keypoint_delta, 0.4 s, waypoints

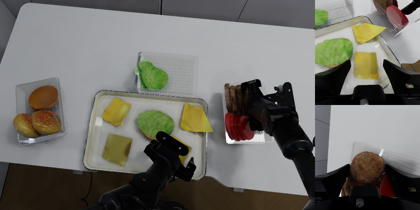R 296 710 257, 6 86 51, 27 48 -84, 98. L 62 715 99, 37 80 48, 84 -6 -55, 91. Camera 759, 1 95 33, 100 -1 0

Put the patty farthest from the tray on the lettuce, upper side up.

R502504503498497505501502498 L501514501500503501490499504
